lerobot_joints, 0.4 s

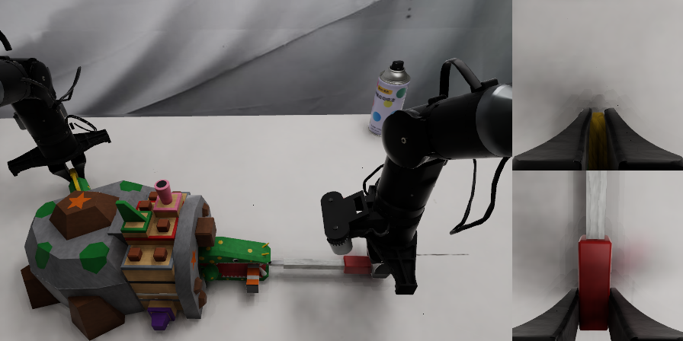R joints 23 108 -64 1 50 -66, 299 -169 28, -3 0 -100, 100 -4 -3, 20. L joints 4 139 -113 4 64 -29, 502 357 31, 10 9 -99, 55 -84 -2, 10. Camera 27 -15 471, 73 4 -68, 0 -100 -5
{"right_j1.pos": 22.6, "right_j2.pos": 108.1, "right_j3.pos": -63.9, "right_j4.pos": 1.2, "right_j5.pos": 50.2, "right_j6.pos": -65.8, "right_grip.pos": 20, "left_j1.pos": 3.6, "left_j2.pos": 139.4, "left_j3.pos": -113.0, "left_j4.pos": 3.5, "left_j5.pos": 63.8, "left_j6.pos": -29.5, "left_grip.pos": 10}

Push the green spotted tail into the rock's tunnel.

{"right_j1.pos": 19.4, "right_j2.pos": 105.9, "right_j3.pos": -60.9, "right_j4.pos": 1.4, "right_j5.pos": 48.6, "right_j6.pos": -69.2, "right_grip.pos": 8, "left_j1.pos": 3.8, "left_j2.pos": 139.1, "left_j3.pos": -112.8, "left_j4.pos": 4.0, "left_j5.pos": 62.4, "left_j6.pos": -29.5, "left_grip.pos": 0}
